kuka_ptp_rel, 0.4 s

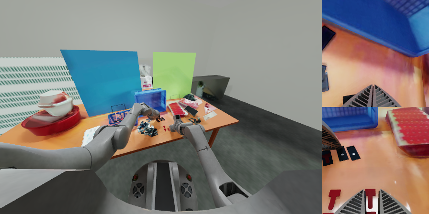R joints -80 1 -13 -107 3 -59 -4, 403 -83 18, 78 16 -60, 20 -98 0, 20. L joints 42 -5 2 -47 -59 40 29, 536 37 15, 64 -32 -70, 32 -71 62, 0. Base. Camera -238 23 588, 87 -1 -50, 0 -100 1

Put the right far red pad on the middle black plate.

R: PTP_REL {A1 -0.02, A2 0.30, A3 -0.08, A4 -0.45, A5 -0.11, A6 -0.50, A7 -0.43}
R: GRIP(1.4)
L: PTP_REL {A1 -0.26, A2 0.02, A3 0.02, A4 0.48, A5 0.07, A6 -0.11, A7 -0.20}
